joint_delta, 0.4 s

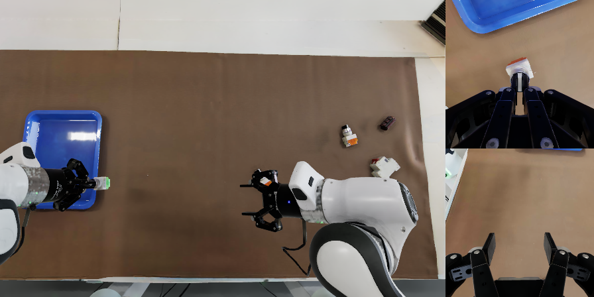R joints 42 -16 -16 -137 50 130 -98, 411 -69 229, -4 70 -71, 100 6 0, 66. L joints 2 -19 -6 -136 -15 118 -66, 449 353 188, 1 -19 -98, 95 -30 7, 9. Camera 454 2 875, 14 -2 -99, 0 -100 2

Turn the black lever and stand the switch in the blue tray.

R501500500500500501500499 L535533505530588499500491
